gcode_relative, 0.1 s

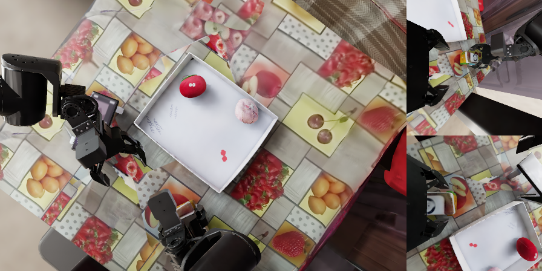R 199 -49 66, 8 20 -98, 92 -39 0, 79. L 201 119 127, -30 -77 -56, -93 36 0, 89. Camera 372 33 937, 2 1 -100, 65 -76 0

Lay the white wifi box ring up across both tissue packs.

T1 G91 G1 X0.6 Y0.3 Z1.2 A0.0 B0.0 C0.0 S80.1
T2 G91 G1 X0.0 Y0.0 Z0.0 A0.0 B0.0 C0.0 S89.6
